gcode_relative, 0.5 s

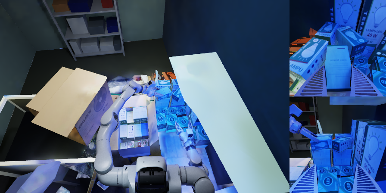R 412 -257 378, 94 4 -34, 4 -100 0, 98. L 714 -104 358, 27 -71 -64, -93 -36 0, 66. Camera -90 15 1524, 55 2 -84, -1 -100 -3

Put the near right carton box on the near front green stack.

T1 G91 G1 X0.0 Y0.0 Z0.0 A0.0 B0.0 C0.0 S98.3
T2 G91 G1 X-0.3 Y0.5 Z-0.2 A0.0 B-0.1 C-0.2 S84.9
